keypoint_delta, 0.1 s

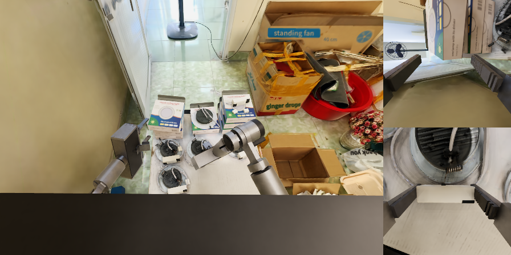R 58 712 294, -13 96 24, 89 0 46, 71. L -173 582 362, 22 42 88, -4 91 -42, 71. Base. Head 0 57. Camera 740, -1 84 54, 100 1 0

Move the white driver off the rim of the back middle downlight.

R500500500481500490519500510 L500500500500496502500504498 B500500500 E500500
